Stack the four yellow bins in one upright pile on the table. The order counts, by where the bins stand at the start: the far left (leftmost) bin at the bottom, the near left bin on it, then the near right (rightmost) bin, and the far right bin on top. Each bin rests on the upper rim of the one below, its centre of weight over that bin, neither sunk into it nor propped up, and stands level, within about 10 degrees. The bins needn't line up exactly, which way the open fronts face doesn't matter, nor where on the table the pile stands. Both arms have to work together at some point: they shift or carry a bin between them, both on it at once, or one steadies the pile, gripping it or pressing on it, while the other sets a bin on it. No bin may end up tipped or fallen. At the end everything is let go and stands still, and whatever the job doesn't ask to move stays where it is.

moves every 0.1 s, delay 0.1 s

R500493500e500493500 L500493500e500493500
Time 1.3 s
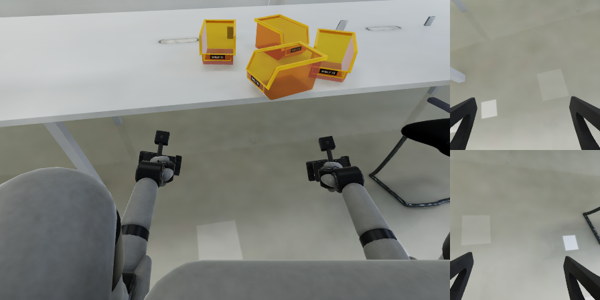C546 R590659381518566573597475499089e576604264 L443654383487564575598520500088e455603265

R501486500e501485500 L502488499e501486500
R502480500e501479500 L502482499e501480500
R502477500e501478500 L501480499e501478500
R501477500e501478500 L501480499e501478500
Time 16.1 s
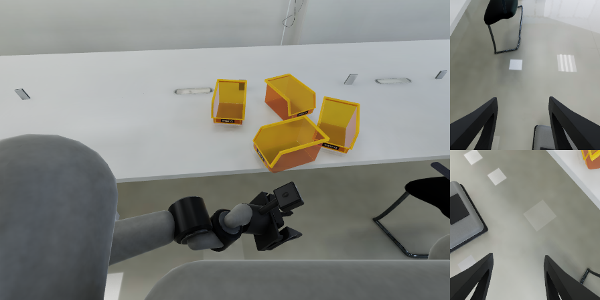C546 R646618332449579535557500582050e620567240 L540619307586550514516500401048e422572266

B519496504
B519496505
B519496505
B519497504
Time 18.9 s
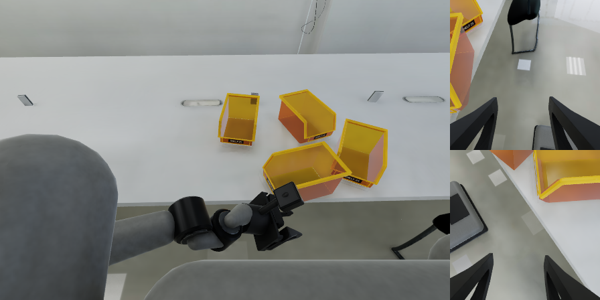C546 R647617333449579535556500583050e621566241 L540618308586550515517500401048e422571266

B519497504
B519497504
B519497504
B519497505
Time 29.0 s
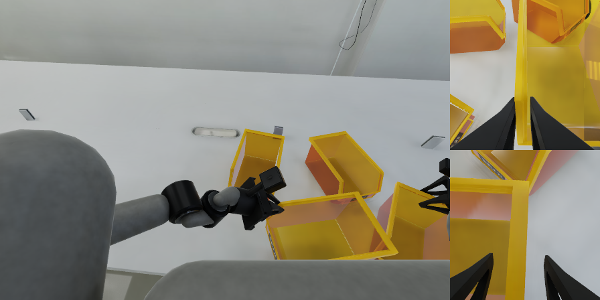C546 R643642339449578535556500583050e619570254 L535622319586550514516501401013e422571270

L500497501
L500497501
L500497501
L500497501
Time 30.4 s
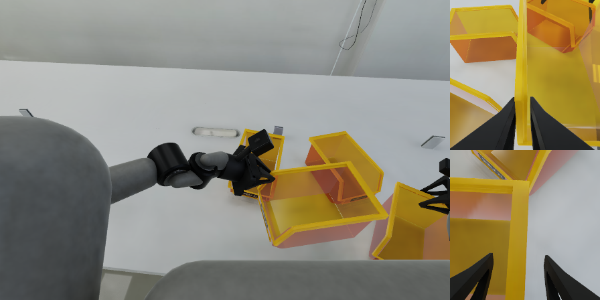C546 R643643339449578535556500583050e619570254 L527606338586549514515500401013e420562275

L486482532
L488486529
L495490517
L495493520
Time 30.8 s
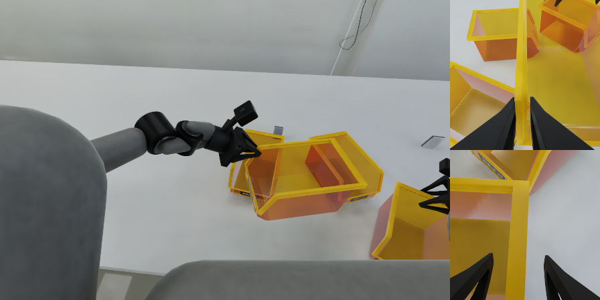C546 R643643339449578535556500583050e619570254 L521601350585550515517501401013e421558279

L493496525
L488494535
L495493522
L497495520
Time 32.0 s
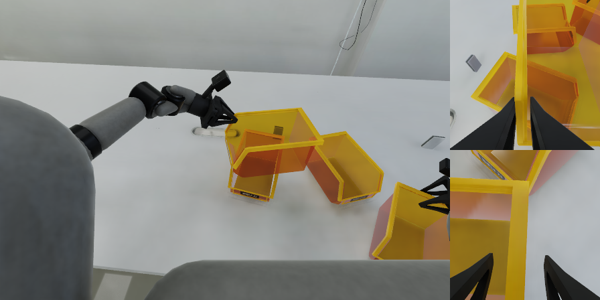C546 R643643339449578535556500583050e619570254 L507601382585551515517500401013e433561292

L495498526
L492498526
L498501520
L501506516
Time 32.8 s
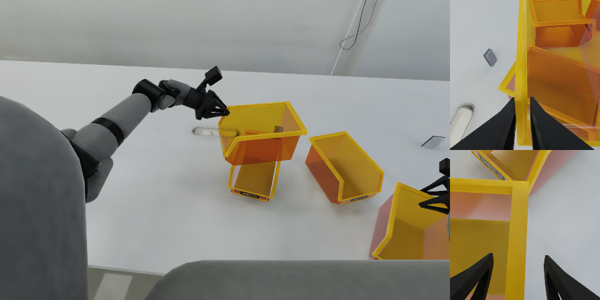C546 R643643339449578535556500583050e619570254 L504606394585550514516501401013e443562299

L501508501
L501507500
L502507499
L503507499
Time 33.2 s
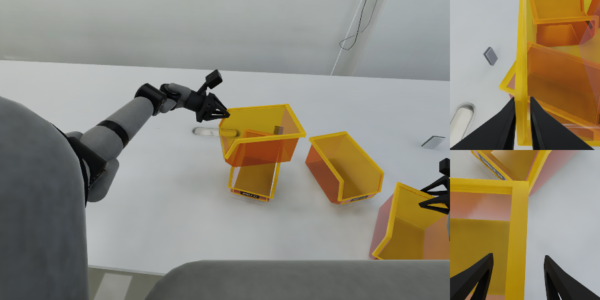C546 R643643339449578535556500583050e619570254 L503609395585550514516501401013e445563300

L503507499
L503506499
L502505499
L501503499
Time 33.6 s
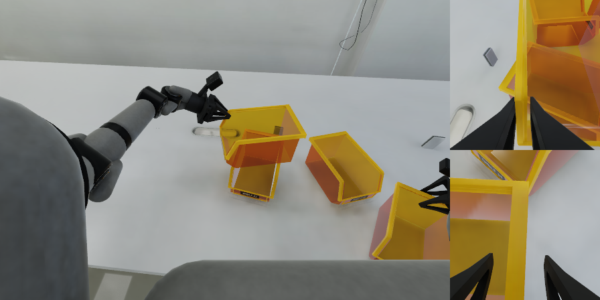C546 R643643339449578535556500583050e619570254 L504610395586549514516501401013e446564301

L501503499
L501503499
L501503499
L500503498
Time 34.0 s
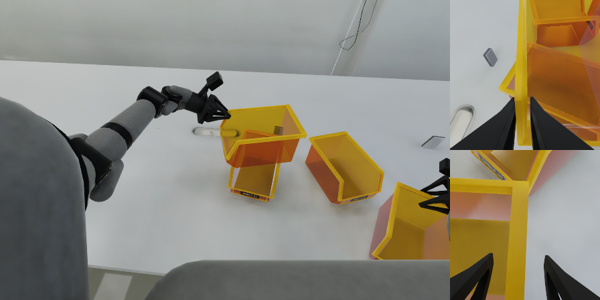C546 R643643339449578535556500583050e619570254 L504610395586549514515501401013e446564301

L500503498
L499502499
hold
L499502499
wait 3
R500499500500500500460
R499499500500500500460
R500499500500500500465
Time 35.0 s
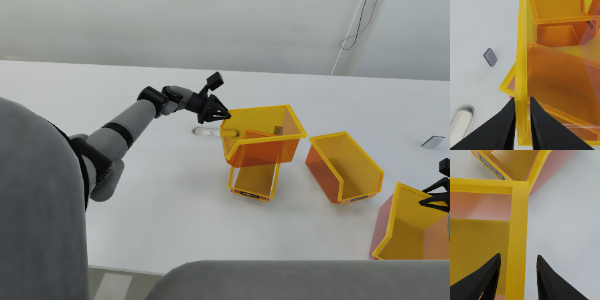C546 R643643339449578535556500583016e619570254 L504610395586549514515501401013e447564301

R500499500500500500485
R500499500499500500485
R500499500500500500485
R502490498
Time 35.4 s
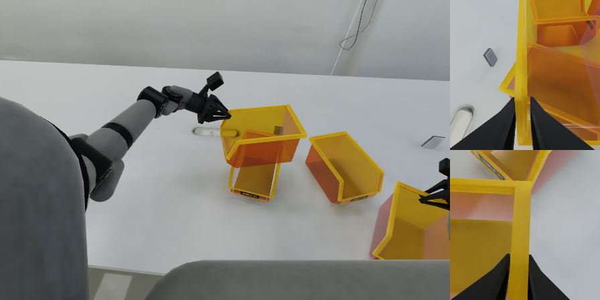C546 R643643339449579535556500583017e619569253 L504610395586549514515501401013e447564301

R505481496
R508466494
R509454495
R502445499
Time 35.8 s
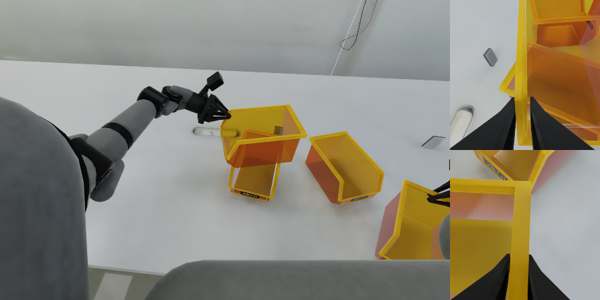C546 R647632338451578538558497581017e621567249 L504610395586549514515501401013e447564301

R493447499496497501490
R479454503495496502490
R473456510496497502490
R466455517498497502490
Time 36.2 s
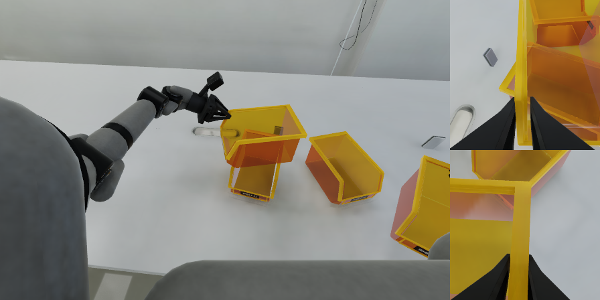C546 R644612342452580537558498581017e622562245 L504610395586549514515501401013e447564301

R464454520498497502490
R462459520498497502490
R464462520499497502490
R470468517500497501490
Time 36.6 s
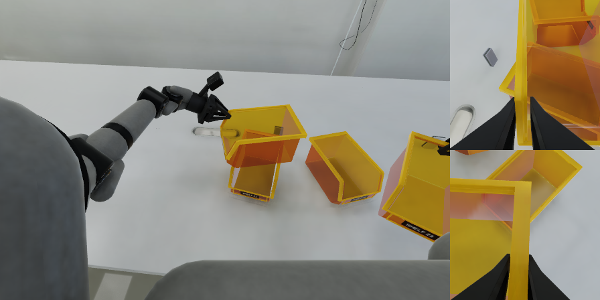C546 R631598350450579535558500582017e623558247 L504610395586549514515501401013e447564301

R477474515
R487484509
R495490505
R498495502
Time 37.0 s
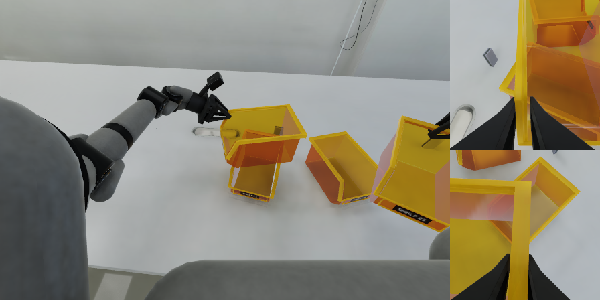C546 R625592353450580534556500583017e624555250 L504610395586549514515501401013e447564301

R498496502
R498496502
R498495502
R499496501
R499496501
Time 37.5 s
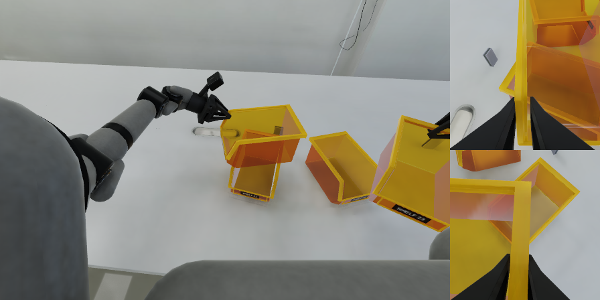C546 R625592353450579534556500583017e624555250 L504610395586549514515501401013e447564301

R499497501
R499497501
R500497501
hold
hold
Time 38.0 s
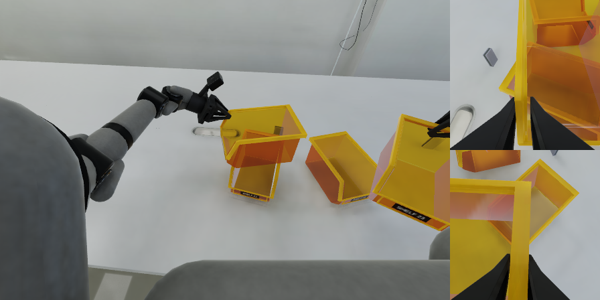C546 R625591354450579534556500583017e624553250 L504610395586549514515501401013e447564301

hold
R491494505
R482489511
R473484515
R472481517
R476483514
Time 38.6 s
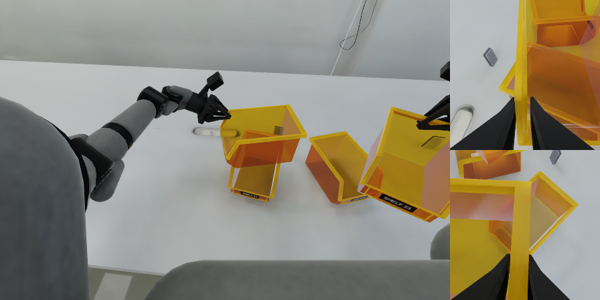C546 R616586359449579534556500583017e624548253 L504610395586549514515501401013e447564301

R477483514
R475482515
R472481516
R483486511
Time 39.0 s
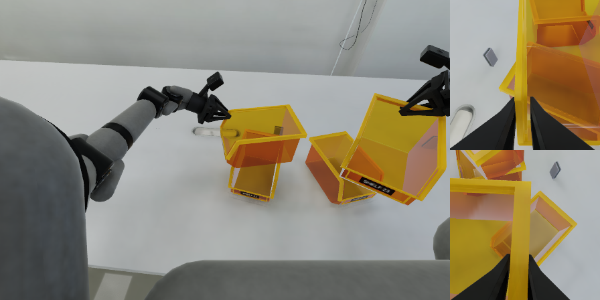C546 R605580365449579534556501583017e624538259 L504610395586549514515501401013e447564301

R483487511
R477487514
R472483517
R484487512
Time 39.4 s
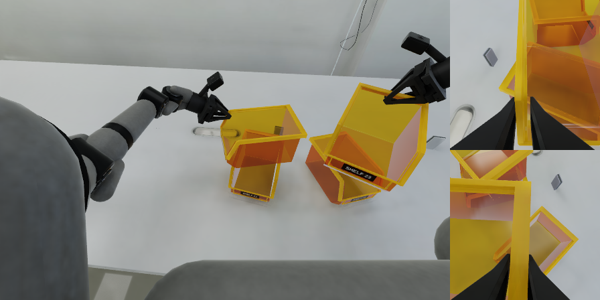C546 R596575370449579534556501583017e621527264 L504610395586549514515501401013e447564301

R483490512
R478493515500501501490
R470489519
R481491513
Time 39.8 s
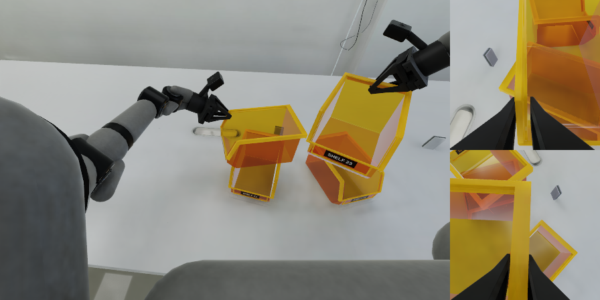C546 R587572375449579534557502582017e616520271 L505610395586549514515501401013e447564301

R481495513
R476497517
R468495520
R479495513
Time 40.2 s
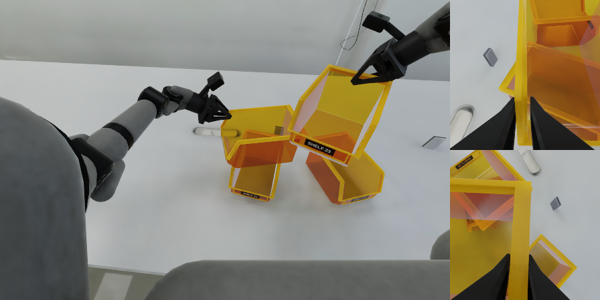C546 R577570381449579534557502582017e611515277 L505610395586549514515501401013e447564301

R481498513
R476499517
R467500520
R478500513
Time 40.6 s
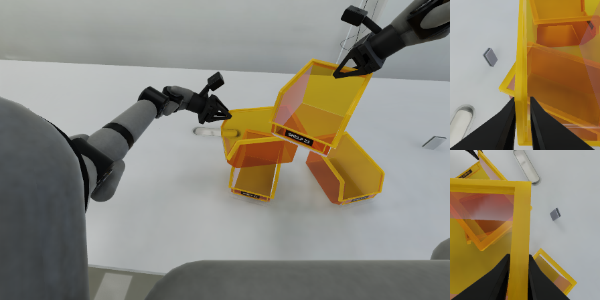C546 R567570387449579534557501582017e605513284 L505610395586549514515501401013e447564301

R480499514
R476499518
R467500520
R476501511
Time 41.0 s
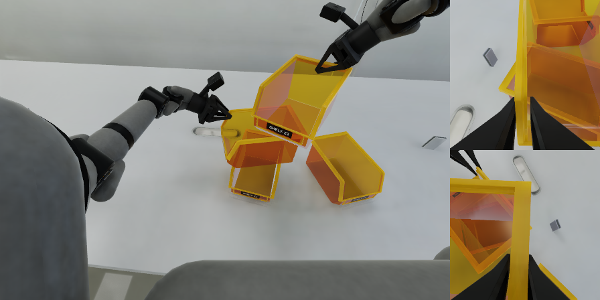C546 R557570393449579534557501582017e597512291 L505610395586549514515501401013e447564301

R479500513
R476501518
R477501515
R478507509
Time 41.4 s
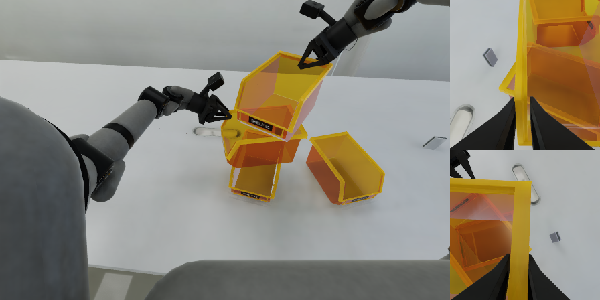C546 R548570398450579534556500583017e590514297 L505610395586549514515501401013e447564301

R484510510e491513511
R489509509e494514509
R493511504
R499512503
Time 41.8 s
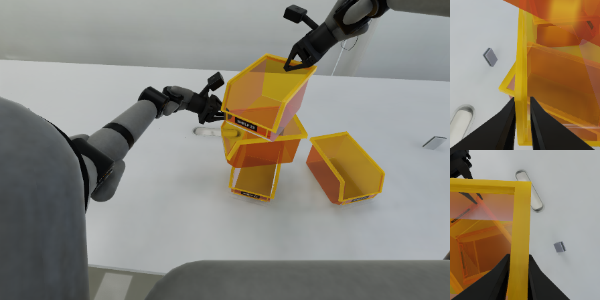C546 R543575401449579533556502583017e587517301 L505610395586549514515501401013e447564301

R499509504
R499505504
R499505503
R500504503
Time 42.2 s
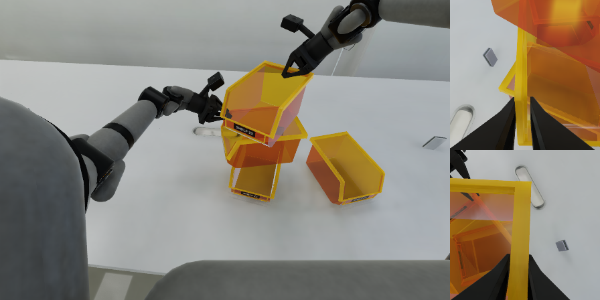C546 R543579401449580533557502582017e586519302 L505610395586549514515501401013e447564301

R500504503
R500505502
R500505502
R500505501
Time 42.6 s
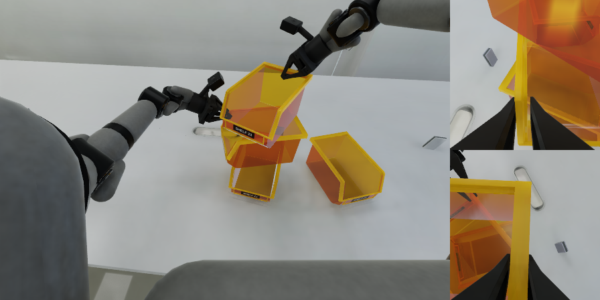C546 R543579402449579534557501582017e586520302 L505610395586549514515501401013e447564301

R501504500
R501504500
R500504500
R501504500
R501503500
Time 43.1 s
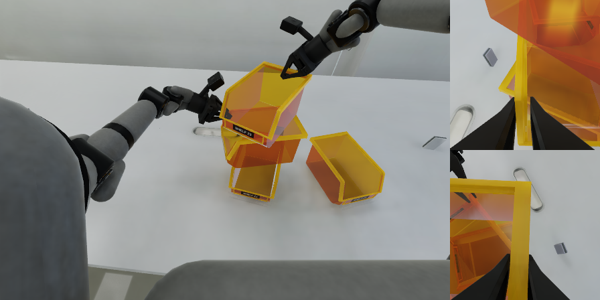C546 R542579402449578535557501582017e586520302 L505610395586549514515501401013e447564301

R501503499
R501502499
R501503499500500500535
R501503499500500500535
R500502499499500500528
R501495501501500500508
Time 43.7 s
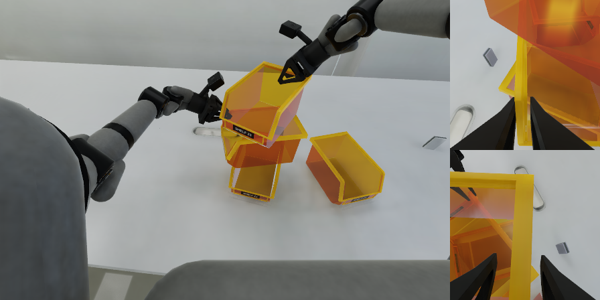C546 R542582401449579534557502582049e587521302 L505610395586549514515501401013e447564301

R500493501
R500495501
R501495501
R503483499
R505471497
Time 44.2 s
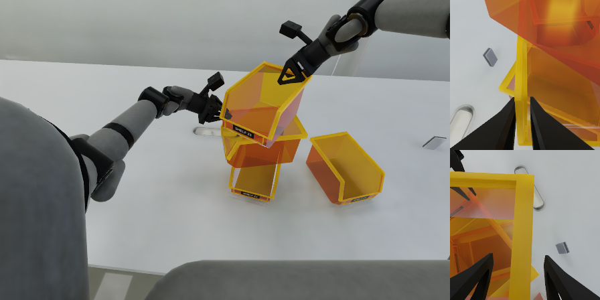C546 R543580401449578535557501582050e588520301 L505610395586549514515501401013e447564301

R514461491500502501500
R520459484500503502500
R525472479500505503500
R527483478500506503500
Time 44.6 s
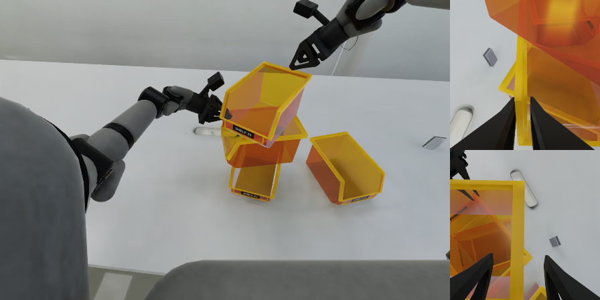C546 R550567397449577538560500580050e594515295 L505610395586549514515501401013e447564301

R530489480501507502500
R531499482501507502500
R531505484502508502500
R531510483501508502500
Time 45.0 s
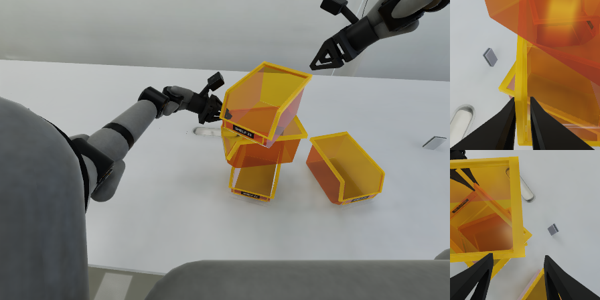C546 R562567390452575545568500573050e605516285 L505610395586549514515501401013e447564301

R530516484501508502500
R529519487501508502500
R528523488501507502500
R518518491500504502500
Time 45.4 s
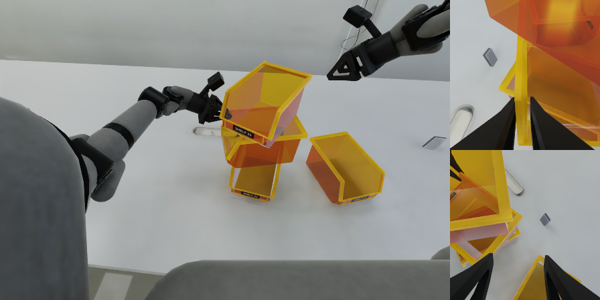C546 R573572385455572552575499566050e613523277 L505610395586549514515501401013e447564301

R517520491499505502500
R519522491501506501500
R524527490501506502500
R517521492500504502500
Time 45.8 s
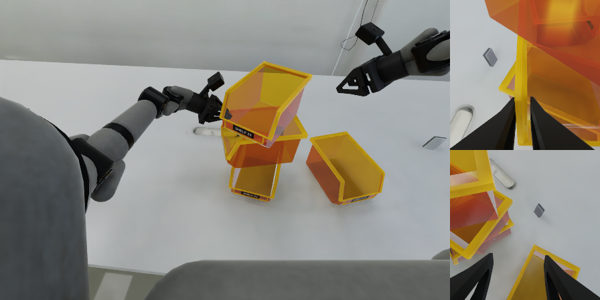C546 R580580382457571556579500561050e617529272 L505610395586549514515501401013e447564301

R517521492500505501500
R518522491501506501500
R523527489501507502500
R515520491500504502500
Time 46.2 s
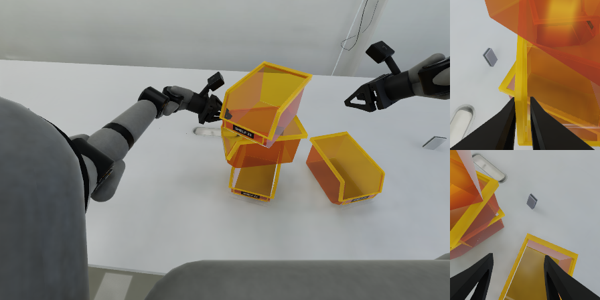C546 R588588379461569561584500555050e620536267 L505610395586549514515501401013e447564301

R515520490500505501500e505506489
R519522490501506501500e506509486
R524523489502507502500
R516512494502505501500
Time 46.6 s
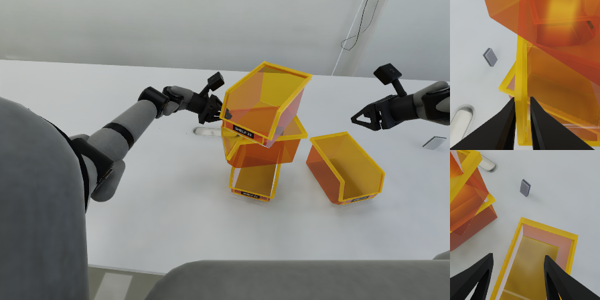C546 R595597375464568564588500548050e622541262 L505610395586549514515501401013e447564301

R515517492501505501500
R518522489501506501500
R524529486501508502500
R515522489500505502500
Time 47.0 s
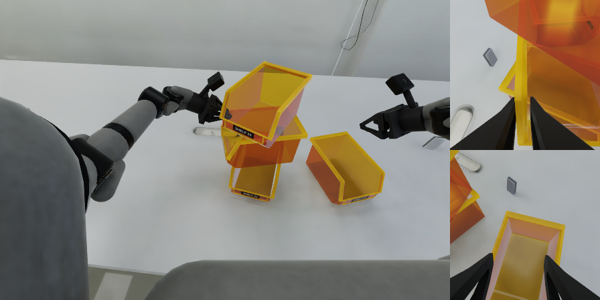C546 R603603372469565569591500541050e623547257 L505610395586549514515501401013e447564301

R515520490500504501500
R521520490502506501500
R525527487502508501500
R518524488499506501500
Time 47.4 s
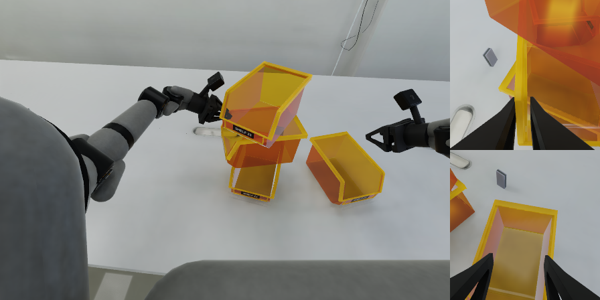C546 R610611369473563573594500535050e624552252 L505610395586549514515501401013e447564301

R514519490499504501500
R515513494501504500500
R517514494501505500500
R514517491500504501500
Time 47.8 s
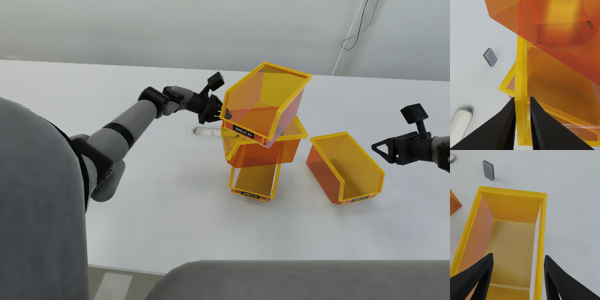C546 R615617367477562575596500530050e623555249 L505610395586549514515501401013e447564301

R510513492500503501500e500509493
R509510494
R505510495499502500500
R503509496e501507497
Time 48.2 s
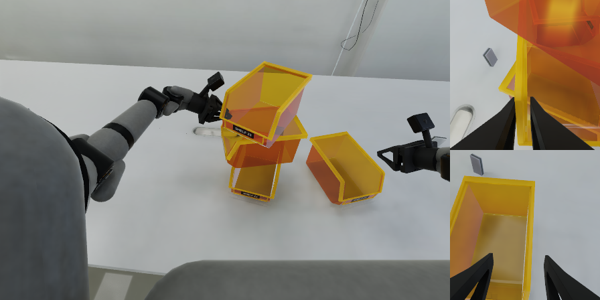C546 R619620365480561576596499527050e623558247 L505610395586549514515501401013e447564301

R505509496499502501500e501508496
R505509496
R504509497500501501500
R503507497
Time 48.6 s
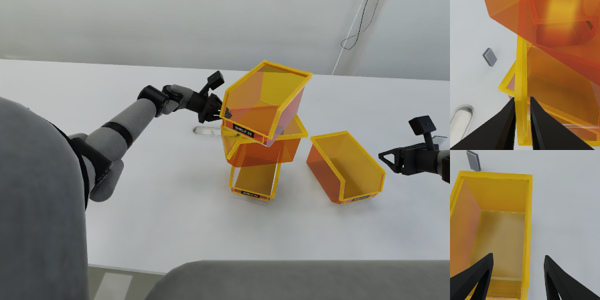C546 R620621364480561577597500525050e623558247 L505609395586549513515501401013e446564301

R503507497
R502506498
R501506498
R500506497
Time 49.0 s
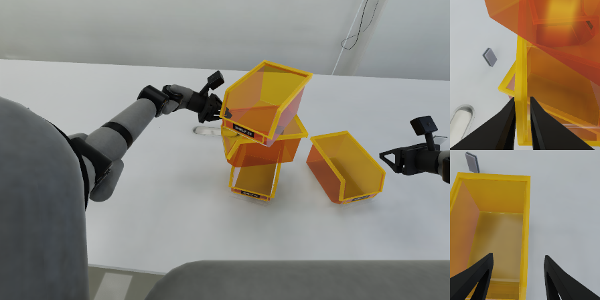C546 R621621364481561577597500524050e623558247 L505609395586549513515501401013e446564301

R500505497
R500505498
R500505498
R500504498
R499503499
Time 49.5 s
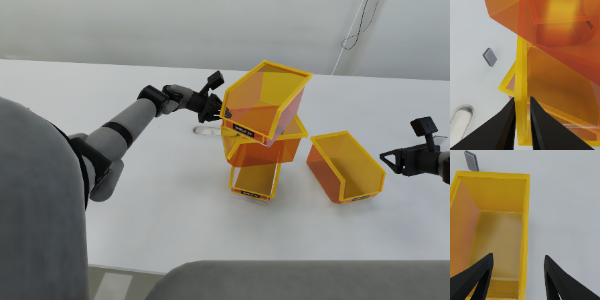C546 R621622363481561577597500524050e623558247 L505609395586549513515501401013e446564301

R499503499
R499502500
R500502500
R500502500
hold
R499502500
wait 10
R501513501
R502523503
R501530504
R499526507
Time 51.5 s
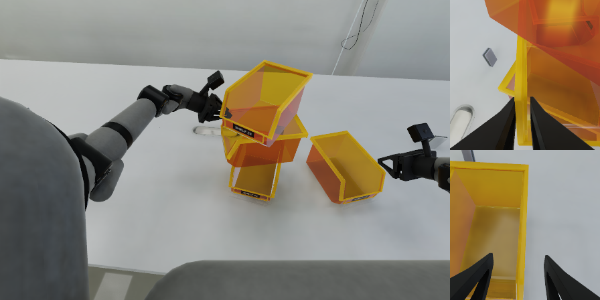C546 R622630364480561576597501524050e623556252 L505609395586549513515501401013e446564301

R499521508e498482535
R500516508e496483532
R502504510502501497500
R501496515504501497500
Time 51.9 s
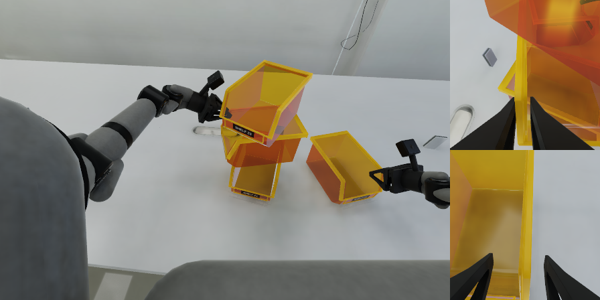C546 R621639364479563575597502525050e622551262 L505609395586549513515501401013e446564301

R502504509502502498500e495493519
R504510503e494493521
R503508504
R503503508
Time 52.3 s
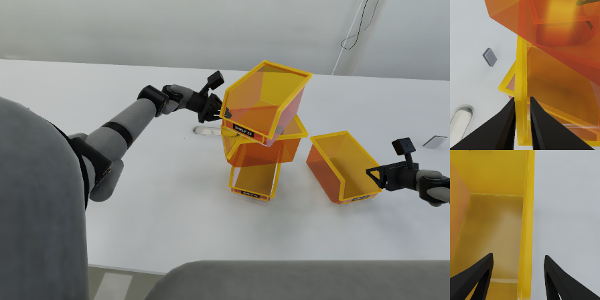C546 R621641365480562575597501525050e620549269 L505609395586549514515501401013e446564301

R501504507
R500505505
R501504502
R500502502
